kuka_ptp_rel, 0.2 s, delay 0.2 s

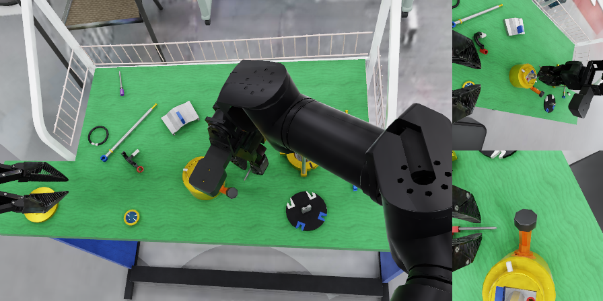R joints -74 -26 103 -74 12 -14 67, 475 -77 31, -2 1 -100, 39 92 0, 17. L joints -40 96 -65 -124 54 9 -37, 364 230 192, 26 -72 -64, -94 -34 0, 24. Camera 160 -200 874, 38 19 -91, 10 -98 -16

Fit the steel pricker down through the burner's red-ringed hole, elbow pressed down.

R: PTP_REL {A1 0.00, A2 0.06, A3 0.01, A4 0.05, A5 0.00, A6 -0.03, A7 -0.10}
R: GRIP(0.0)
L: GRIP(25.4)
